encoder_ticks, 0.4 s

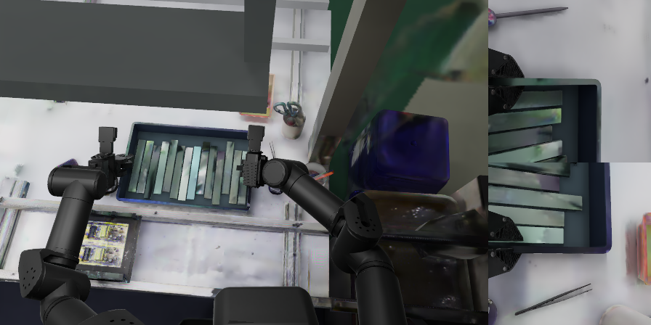R joints -66 -5 81 -50 -117 31 -52, 576 34 37, 38 8 -92, 1 -100 -8, 10. L joints -36 46 -28 -69 54 52 2, 584 445 36, 57 -2 -82, -1 -100 1, 10. Camera 67 25 1281, 39 3 -92, 7 -100 0
1302,1996,2966,1480,716,2397,1458,10,1644,2569,1730,1263,2657,2645,2068,10

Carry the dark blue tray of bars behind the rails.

1303,2004,2968,1491,717,2398,1462,33,1641,2567,1726,1268,2650,2642,2069,33
